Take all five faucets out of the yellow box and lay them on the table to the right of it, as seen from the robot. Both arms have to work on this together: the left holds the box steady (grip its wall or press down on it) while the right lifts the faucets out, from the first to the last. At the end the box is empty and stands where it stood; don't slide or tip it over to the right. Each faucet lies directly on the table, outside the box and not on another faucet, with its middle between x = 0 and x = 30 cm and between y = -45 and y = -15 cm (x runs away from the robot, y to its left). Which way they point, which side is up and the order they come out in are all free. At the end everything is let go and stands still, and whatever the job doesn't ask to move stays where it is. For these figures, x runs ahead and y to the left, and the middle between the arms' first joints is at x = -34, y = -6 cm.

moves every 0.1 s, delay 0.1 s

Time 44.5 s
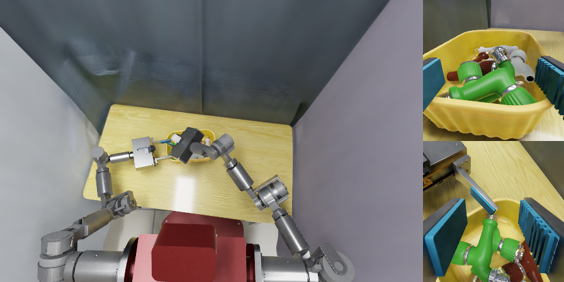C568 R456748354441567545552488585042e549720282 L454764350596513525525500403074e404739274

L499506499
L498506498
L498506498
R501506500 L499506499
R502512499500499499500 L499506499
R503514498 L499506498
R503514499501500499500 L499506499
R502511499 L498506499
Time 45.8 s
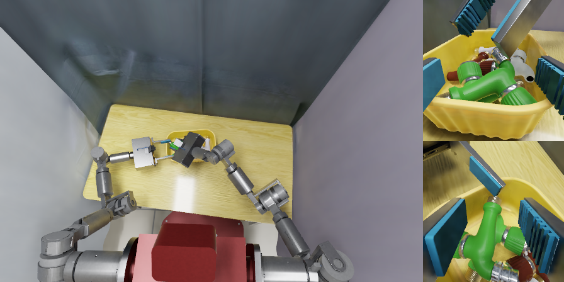C568 R458759353442568546550486585042e550725280 L454764350596513525525500403074e404739274

R499510501 L498506499
R495511504 L498506499
R494512505 L499506499
R494512504 L499506498
R494512504 L499506498
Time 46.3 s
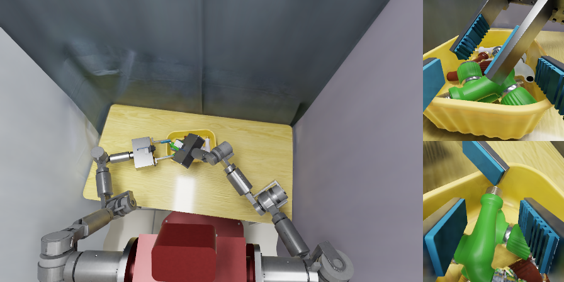C568 R457766355443568546551485585042e549725279 L454764350596512524525500403074e404739274

R493512504 L499506499
R493511504 L498506499
R495508503 L498506499
R497504502 L499506498
R498503502 L499506498
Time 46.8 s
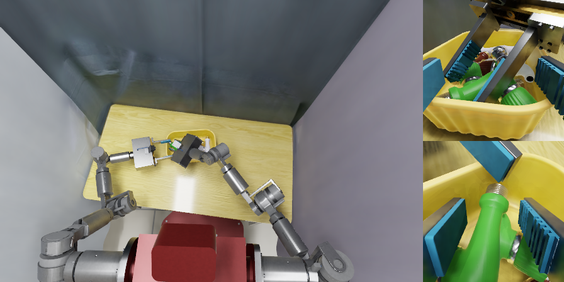C568 R455771357443568546551485585042e546723278 L454764350596512524525500403074e404739274

R499502501 L499506499
L499505499
R500500500500500500460 L498506499
R500500500500500500460 L498506499
R500500500501500500478 L499506498
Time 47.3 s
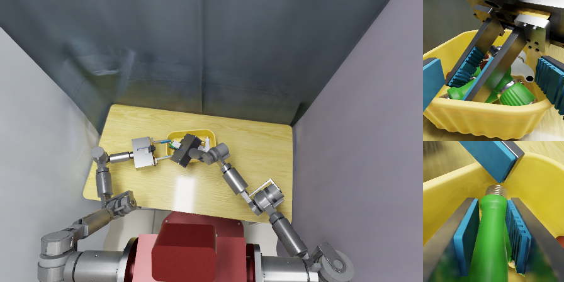C568 R454771357443568546551486585020e545723279 L454764350596512524525500403074e404739274

R500500500500500500480 L499506498
R500501500500500500480 L499506499
R500500500500500500480 L499506499
R502494500 L498506499
R503487500 L498506498
R506478500 L499506498
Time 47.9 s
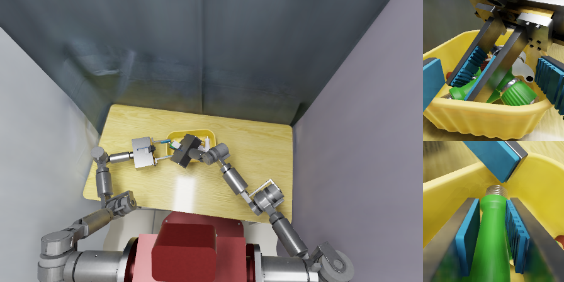C568 R454770356443569545550485585020e546723279 L454764350596512524525500403074e404739274

R509470500 L499506499
R509468501 L499506499
R509468501 L499506499
R516470498 L498506499
R523473494 L498506499
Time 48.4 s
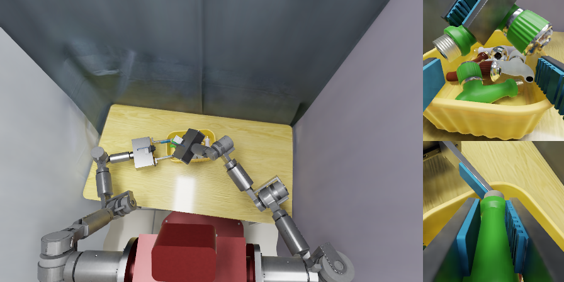C568 R460753356443569545550485585019e550722282 L454764350596512524525500403074e404739274

R516487497 L499506498
R505498500 L499506498
L498506499
L498506499
L499506499
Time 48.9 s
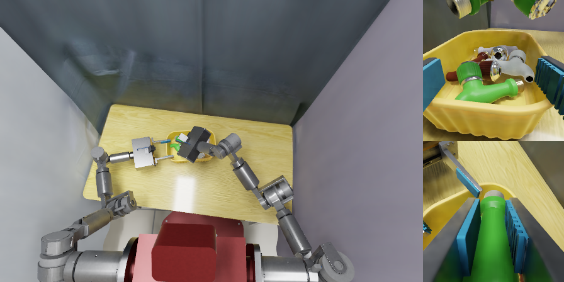C568 R464749356443568546550485585019e554722283 L454764350596512524525500403074e404739274

L499506499
L499506498
L499506498
R501499501e500500500 L498506499
R504496505500501501490e500502498 L498506499
R510494511500502503490e500504496 L499506498
R516493516500503504490e501506495 L499506498
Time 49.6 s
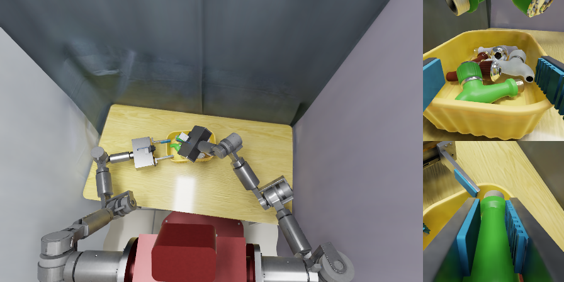C568 R466748357442567546551486585019e553723282 L454764350596512524525500403074e404739274

R523494520499504505490e501506494 L499506499
R530496524498505505490e500507493 L499506499
R537501526498506505490e501507492 L498506499
R543508525497506505490e502508491 L498506499
R548515523496507505490e503508491 L499506498
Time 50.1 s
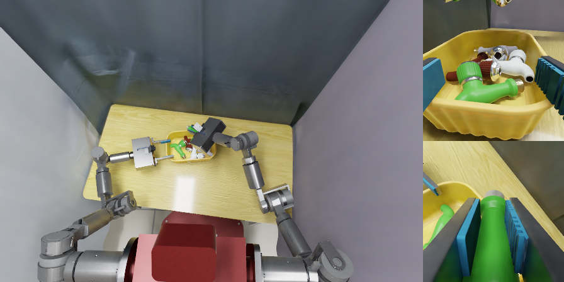C568 R480746368441563550559492580019e554726279 L454764350596512524525500403074e404739274

R550521520496507504490e503508491 L499506498
R550526515496507503490e504508492 L499506499
R548529510495507503490e504507492 L499506499
R543529506495506502490e504506494 L498506499
R536526503496505501490e503505495 L498506498
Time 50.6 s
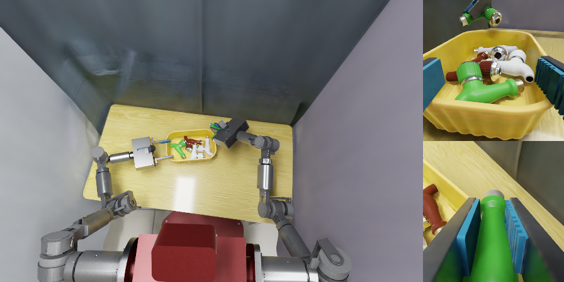C568 R506759376443563553568501573019e555730275 L454764350596512524525500403074e404739274

R527521501497503501490e502504496 L499506498
R516513499498502501490e502502498 L499506499
R506505499e501501499 L499506499
L499506498
L498506498
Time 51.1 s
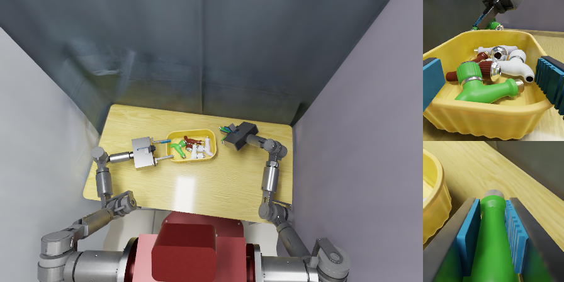C568 R517767376445565552572505569019e556732273 L454764350596512524525500403074e404739274

L498506499
L499506499
L499506499
L499506499
L499505498
L498505498
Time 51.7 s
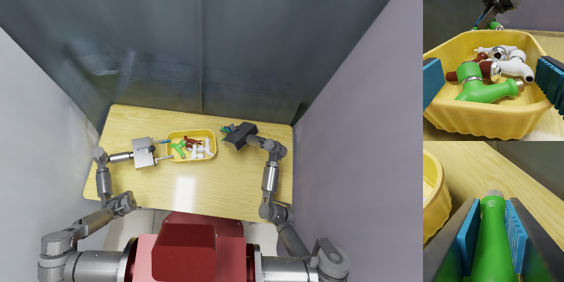C568 R517767376445565552572505569019e556732273 L454764350596513524525500403074e404739274

L498506499
L499506499
L499506499
L499506499
R500506500 L499506498
R500512500 L498506498
